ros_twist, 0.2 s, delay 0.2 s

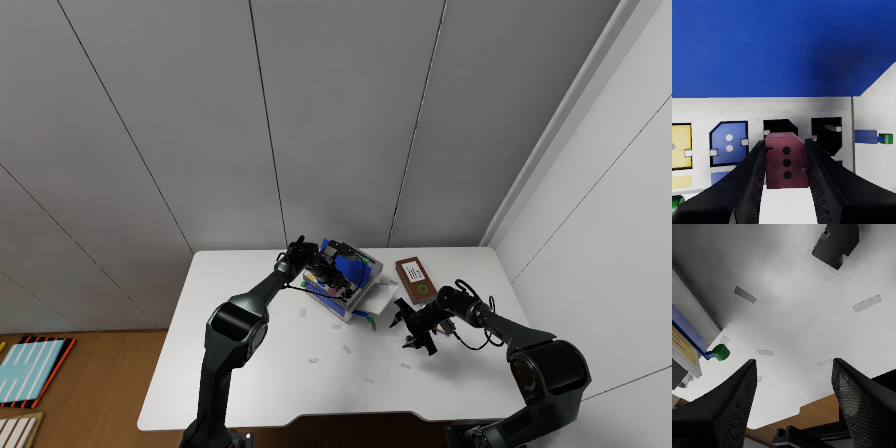R 266 -154 115, 3 42 -91, -83 -49 -26, 57. L 425 30 152, 19 -38 -90, -63 -76 19, 28. Camera -84 59 985, 67 -3 -74, -3 -100 2

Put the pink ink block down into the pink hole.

right_twist: {linear: {x: 0.019, y: -0.085, z: -0.054}, angular: {x: -0.63, y: -0.49, z: 1.18}}
right_gripper: {position: 0.058}
left_twist: {linear: {x: -0.001, y: 0.002, z: 0.000}, angular: {x: 0.00, y: 0.00, z: 0.01}}
left_gripper: {position: 0.017}
